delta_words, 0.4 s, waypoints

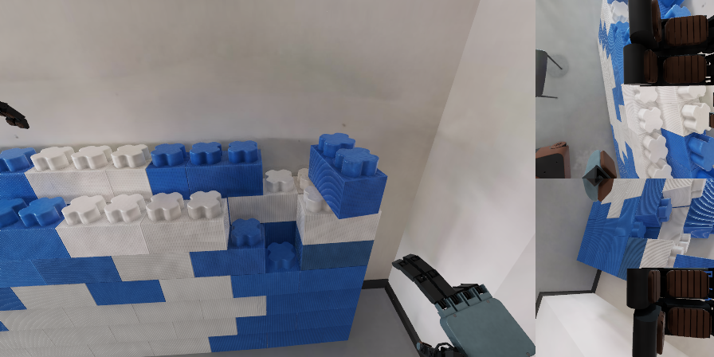R 329 529 332, -4 87 50, -10 49 -87, 145, tips -80 -43 124, -125 -203 92, -100 -217 87, -14 -81 61, 5 -92 52. L -663 214 557, 1 100 -9, -29 9 95, 133, tips -81 52 120, -112 199 97, -88 214 91, -12 82 61, 8 92 53. Base. Head 0 30. Camera 1505, -1 50 87, 100 1 0

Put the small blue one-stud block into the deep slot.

R right 0 tipaway 0 open 1t501500500i500500499m500499499r500500500l500500500 L right 0 tipaway 0 open 2t500500500m500500500r500500500l500500500 B517490498
